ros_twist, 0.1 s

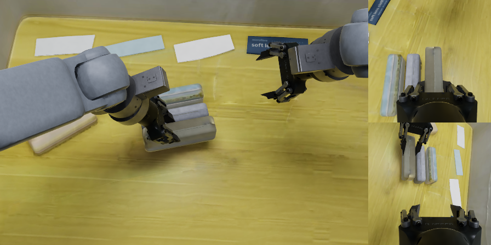R 495 -240 210, 41 30 -86, 91 -9 40, 67. L 471 -57 93, -2 -42 -91, -100 4 0, 38. Camera 96 21 1005, 39 -10 -91, -25 -97 0

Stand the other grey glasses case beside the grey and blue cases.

right_twist: {linear: {x: -0.041, y: -0.005, z: 0.001}, angular: {x: 0.18, y: 0.56, z: 0.14}}
right_gripper: {position: 0.066}
left_twist: {linear: {x: 0.013, y: -0.010, z: -0.031}, angular: {x: -0.02, y: -0.03, z: 0.00}}
left_gripper: {position: 0.000}
